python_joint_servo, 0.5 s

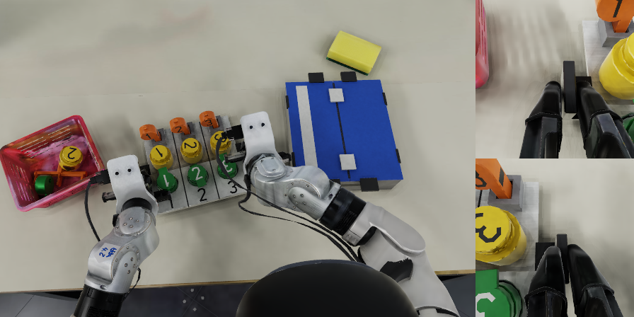R joints -68 -18 52 22 83 30 -49, 398 20 31, 74 17 -65, 21 -98 -1, 8. L joints -19 39 -5 -12 -60 39 39, 349 230 25, 81 18 -55, 21 -98 0, 8. Camera 76 54 682, 41 -2 -91, -4 -100 0
right.servo_j([-1.189, -0.314, 0.901, 0.381, 1.446, 0.521, -0.851])
right.gripper.move(0.008)
left.servo_j([-0.338, 0.689, -0.091, -0.212, -1.050, 0.686, 0.689])
left.gripper.move(0.008)

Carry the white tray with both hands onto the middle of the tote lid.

right.servo_j([-1.219, -0.339, 0.867, 0.325, 1.506, 0.574, -0.911])
right.gripper.move(0.000)
left.servo_j([-0.362, 0.721, -0.040, -0.277, -1.147, 0.772, 0.761])
left.gripper.move(0.000)
